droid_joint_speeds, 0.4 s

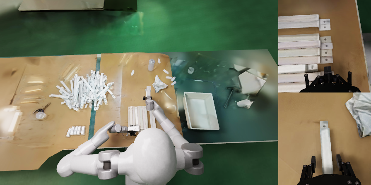R joints 23 2 -36 -76 54 42 -51, 542 -51 41, 62 -1 -79, -2 -100 0, 47. L joints -5 63 47 -126 -11 28 -41, 202 80 87, 0 -61 -79, -100 0 0, 0. Camera 69 56 1231, 41 -2 -91, -6 -100 0

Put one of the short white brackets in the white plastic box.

[0.08, 0.08, -0.17, 0.09, 0.16, -0.15, -0.01, 0.35, 0.00, 0.00, 0.00, 0.00, 0.00, 0.00, 0.00, 1.00]
